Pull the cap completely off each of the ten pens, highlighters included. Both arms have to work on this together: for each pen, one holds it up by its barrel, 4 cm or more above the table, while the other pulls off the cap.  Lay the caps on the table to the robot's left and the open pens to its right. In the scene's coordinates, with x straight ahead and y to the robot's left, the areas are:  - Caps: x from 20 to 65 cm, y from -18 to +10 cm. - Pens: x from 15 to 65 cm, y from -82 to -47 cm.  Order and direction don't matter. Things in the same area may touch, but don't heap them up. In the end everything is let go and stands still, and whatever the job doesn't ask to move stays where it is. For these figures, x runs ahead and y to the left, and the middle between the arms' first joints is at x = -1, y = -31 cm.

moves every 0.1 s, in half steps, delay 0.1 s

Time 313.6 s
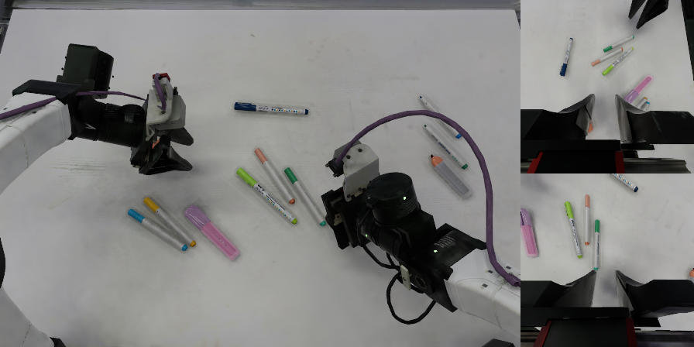C567 R530690316461566564586501552036 L470676338587550501503498400046

R466470528514504508500
R466468530514504508500
R464468529514504508500
R461470528514502508500
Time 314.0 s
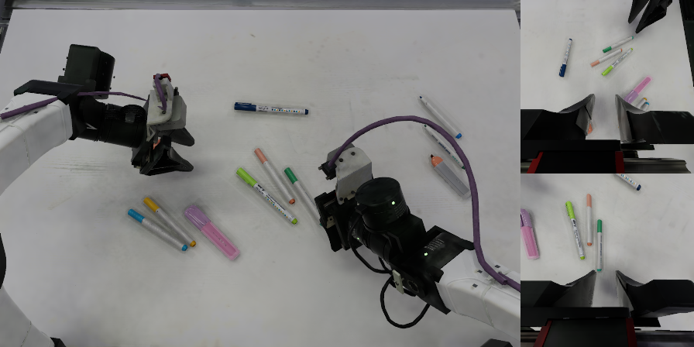C567 R528691316462566565586500550036 L470676337587549501502498400046

R457470527514502508500
R462468529512502508500
R466466530512502508500
R471464530512502508500
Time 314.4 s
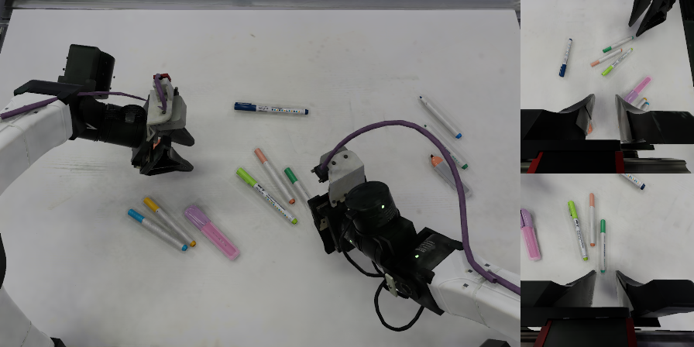C567 R525692315463566565587500550036 L470676337587549501502498400046

R473466530514500508500
R474466527513500506500
R474466527511500506500
R477470524511500506500
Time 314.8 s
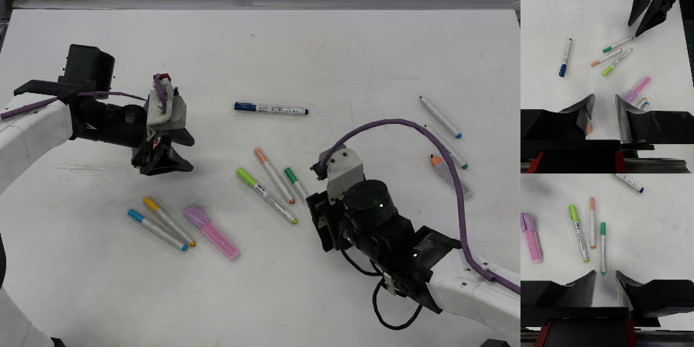C567 R524691316463565566587500549036 L470676337587549501502498400046

R486480518508500505500
R496494506
hold
hold
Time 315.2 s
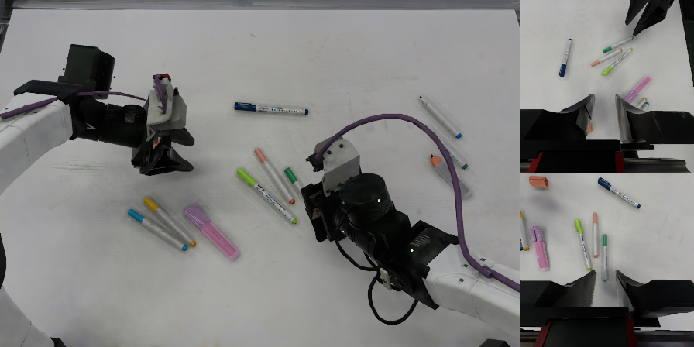C567 R522687319461561569587500549036 L470676337587549501502498400046

R501504497
R501504497
R501504497
R501504497
R501504497
R501504497
R501504497
R501504497
R498512501497498499491
R494520507497498499491
R491532510499498498493
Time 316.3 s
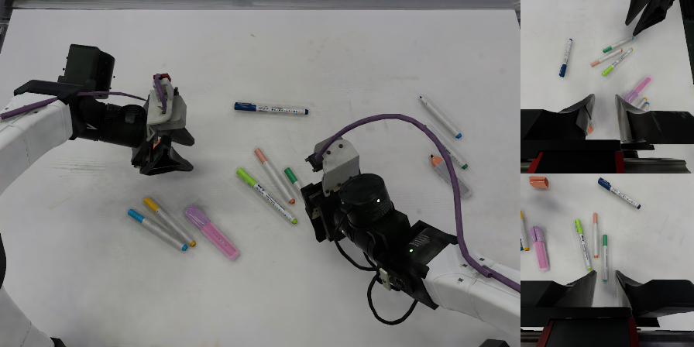C567 R522688319461561569587500549032 L470676337587549501502498400046

R488534513
R486526514503496503500
R489520511503496503500
R493518505503496503500
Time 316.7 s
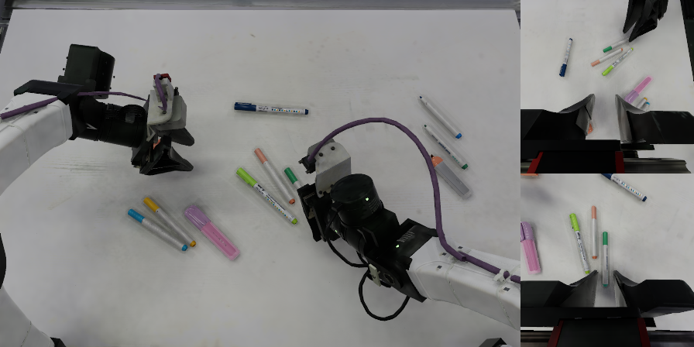C567 R520694321462563568587500549028 L470676338587550501502498400046

R497518499
R500522496
R502522493
R502522495
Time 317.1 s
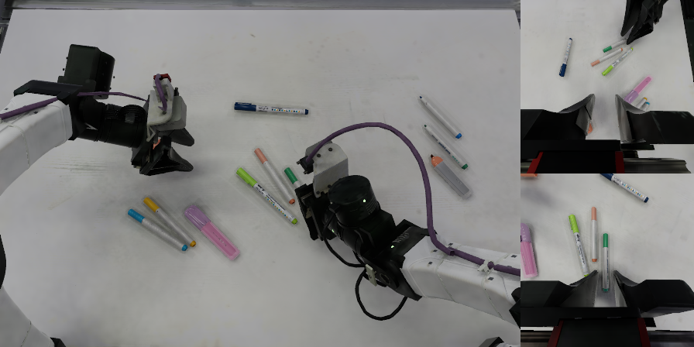C567 R520696322461561569587500549028 L470676337587550501502498400046

R502522493
R502518493
R503514492
R502508493
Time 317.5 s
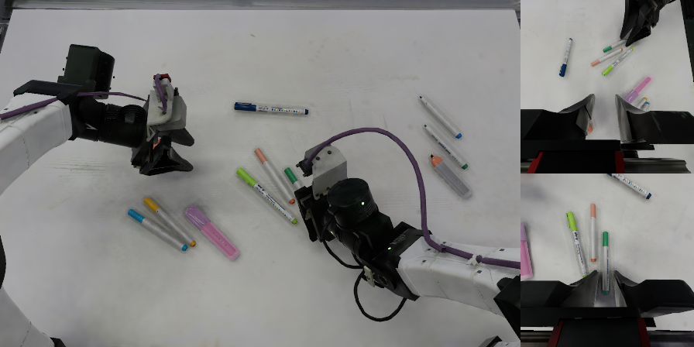C567 R520698322461561569587500549028 L470676337587550501502498400046

R503508492
R503510490
R505510490
R505510492
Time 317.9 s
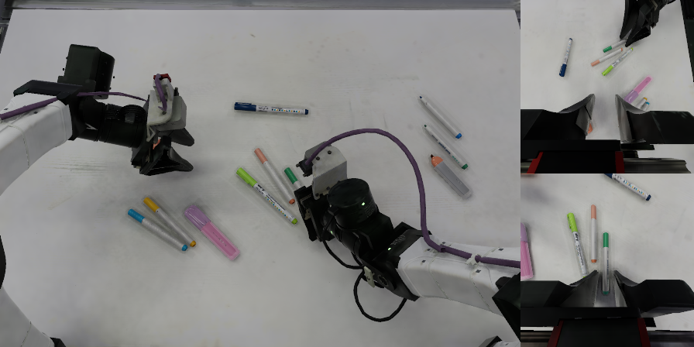C567 R519698322460561569587500550028 L470676337587550501502498400046

R502506495
R503504497
R503504497
R503504497
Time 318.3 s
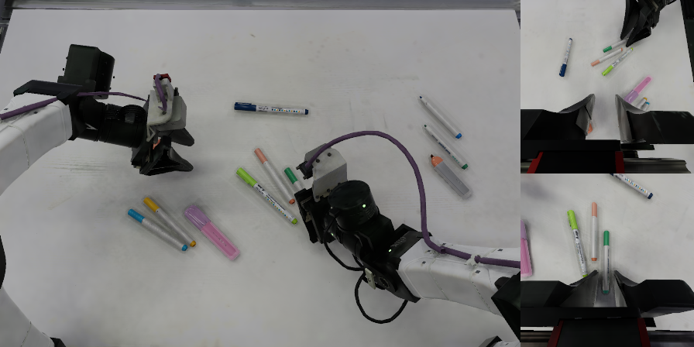C567 R519699322460561569586500551028 L470676337587550501502498400046

R503504497
R500504496
R500504496
R500504496
R503504497
R503504497
R503504497
R500504496499500498472
R500504496499500498472
R503504497497500499482
R504504499497502499491
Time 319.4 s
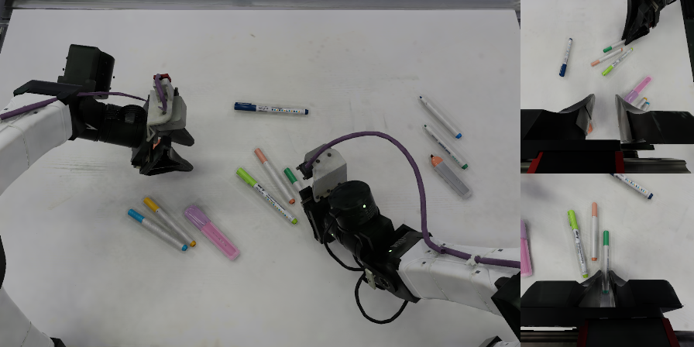C567 R519699322460560569586500551011 L470676337587550501502498400046

R504504499497502499491
R501504497497500499491
R503490497
R504476499
R503448497
R498420501
R493398509
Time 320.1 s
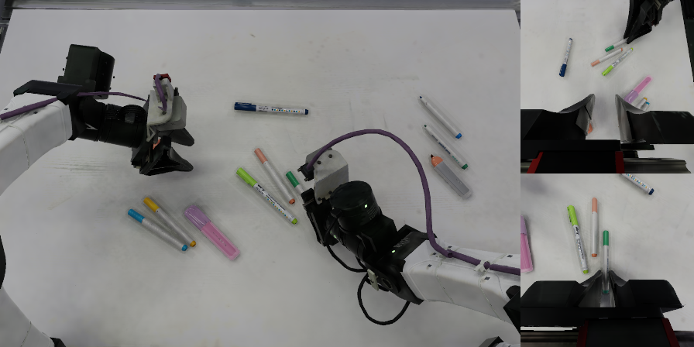C567 R521698319461564566586499552011 L470676337587550501502498400046

R486380520508500505490
R482396526509488507490
R480422527507474506490
R480446531506460504490
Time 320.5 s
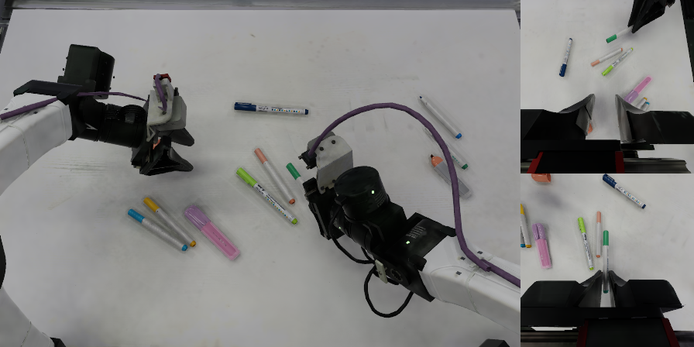C567 R520686319459564565584500554011 L470676337587550501502498400046

R473454536508450505490
R464456540511442506490
R459458537512438508490
R457456538514434508490
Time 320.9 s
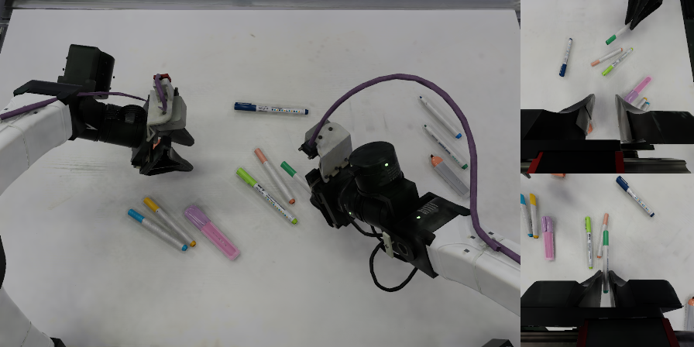C567 R520685321449566555575502566011 L470676337587550501502498400046

R459454537514434510490 L503500501
R459454537516432509490 L519498499
R462458534514432510490 L537498497
R463460533514432510490 L562498495500502500500
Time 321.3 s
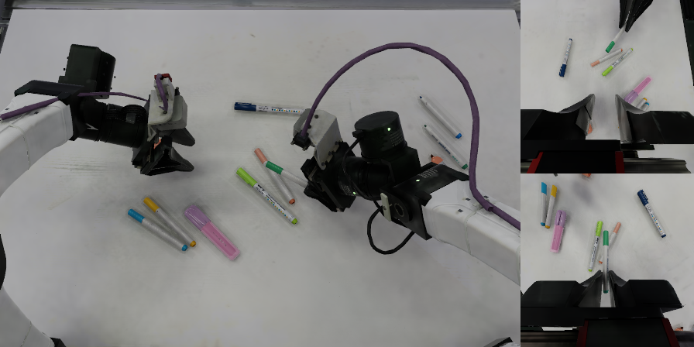C567 R517684326434566536552505586011 L471676337587550501502498400046

R465462533514432510490 L576496497
R464462535512434510490 L581494504502500499500
R466464534512438510490 L573496506
R469466527510450509490 L554496512
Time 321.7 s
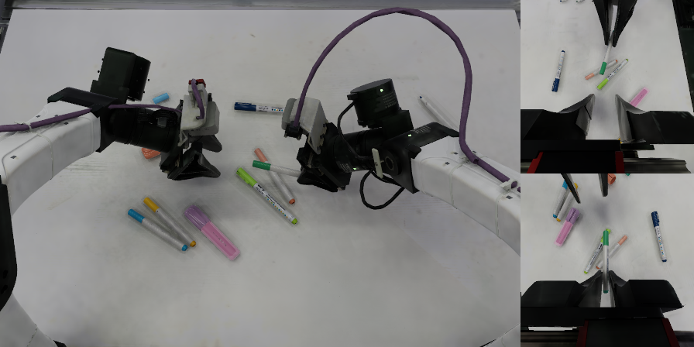C567 R513683331425564517525505597011 L483676334587550497498497400046

R477470517510460509490 L542504516
R483470511507470508490 L534508517
R484470515508476510490 L532514516
R486470518508482510490 L528518513
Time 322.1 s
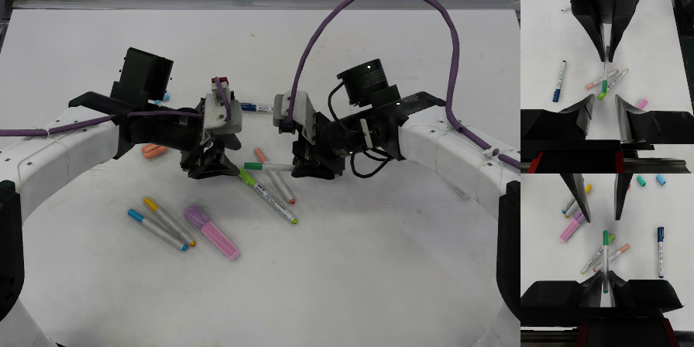C567 R511682332423564503508505600011 L490675334587549498499498400046

R488472519508484510490 L524522512
R487472518510488509490 L513524512
R488470519510492509490 L513526512
R489470517510494509490 L513528512
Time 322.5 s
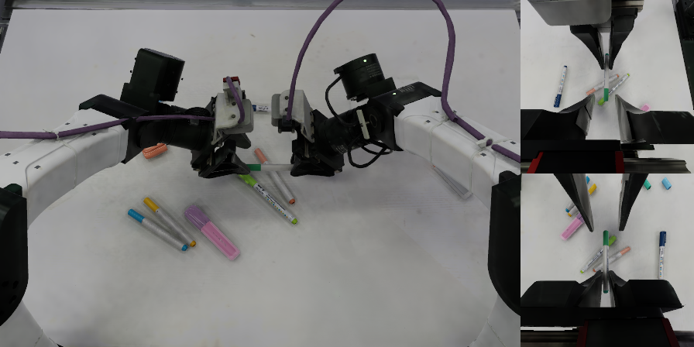C567 R510682333423564499502505600011 L494674335588548499500499400046

R490470519508496510490 L517530511
R488470519508496510490 L519530510
R488468519510496509490 L513526512
R490472519509496507490 L507524512
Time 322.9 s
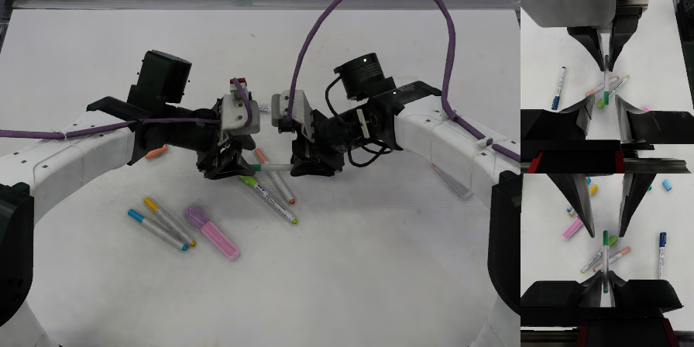C567 R510681333422563498501504600011 L496675334587549499500498400046

R494482511506498504490 L503522514
R498492505 L502522512
L502522512
L502522510
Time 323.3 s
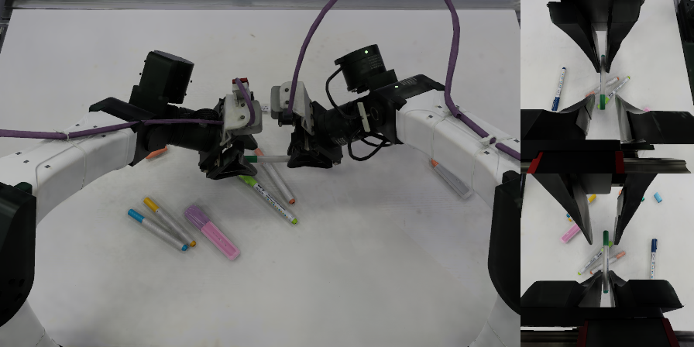C567 R509678335421561499500501600011 L497675335587549499500498400046

L502520510
L500510506
L502500506
L501494504
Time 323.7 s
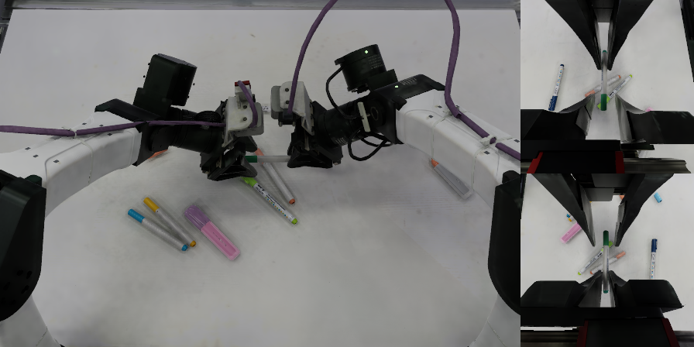C567 R509678335421561499500501600011 L496679336587550499501497400046

L501494504
L501494502
L501496502
L501496502
L501496502
L501496502
L501496502
L501496502
L501496502502502499460
L503496501502502499460
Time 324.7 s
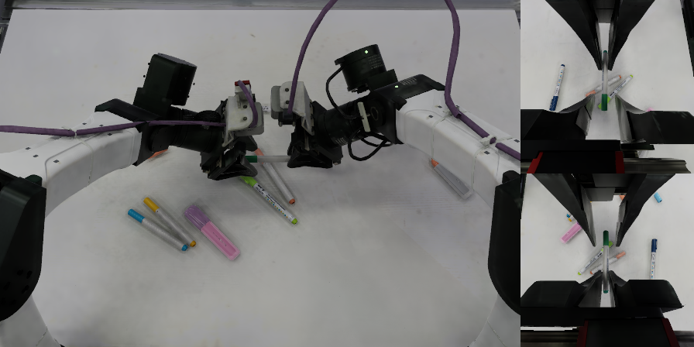C567 R509678335421561499500501600011 L497679336587550500501498400040

L500496500500502500465
L500498500500502500489
L500498500500502500489
L500500500502502499489
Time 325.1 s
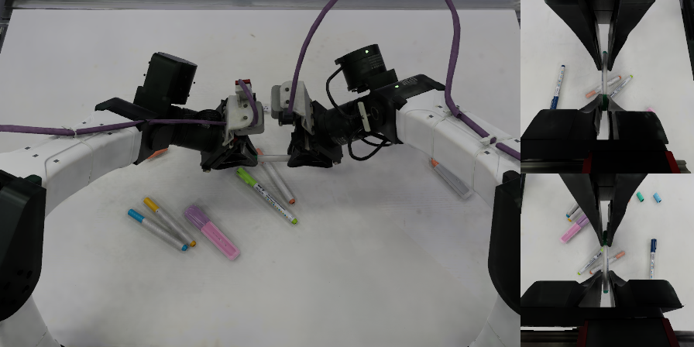C567 R509678335421561500500501600011 L497678336587550500501498400011

R513506499497502497490 L487504501499500503490
R525510499494504496490 L474508499498498505490
R551518498488506492490 L450516498491494510490
R576528497482510486490 L426526496486492514490
